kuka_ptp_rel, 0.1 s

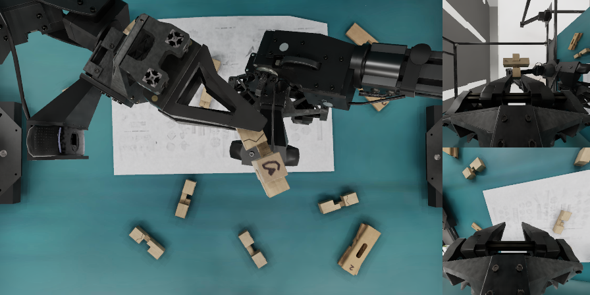R joints -16 21 7 10 76 -100, 68 -92 77, -23 -19 -95, 12 97 -22, 41. L joints 23 -3 20 -101 55 -161, 28 -15 379, -50 -86 -1, 0 1 -100, 18. Camera -4 6 698, 2 0 -100, 1 -100 0

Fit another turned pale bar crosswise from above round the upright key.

R: PTP_REL {A1 -0.52, A2 3.55, A3 -5.93, A4 0.57, A5 -0.13, A6 -0.22}
R: GRIP(40.3)
L: PTP_REL {A1 0.04, A2 0.00, A3 0.12, A4 -0.03, A5 0.07, A6 0.09}
L: GRIP(0.0)
